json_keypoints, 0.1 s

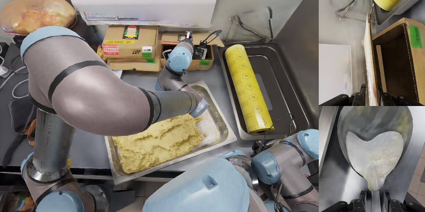R 201 -387 17, 0 1 -100, -94 -33 -1, 33. L 719 -92 163, 83 -17 -53, -52 11 -85, 21. Camera 81 2 769, 43 4 -90, 4 -100 -3
{"right": {"points": [200.9, -387.9, 137.1, 226.2, -378.2, 17.3, 176.2, -395.9, 17.0]}, "left": {"points": [619.0, -71.1, 227.0, 708.0, -89.7, 146.1, 729.2, -94.4, 180.7]}}

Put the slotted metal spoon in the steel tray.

{"right": {"points": [202.0, -388.8, 138.1, 210.8, -384.7, 18.0, 191.8, -391.4, 18.1]}, "left": {"points": [620.3, -72.0, 230.0, 714.6, -91.8, 157.7, 725.2, -94.2, 175.1]}}
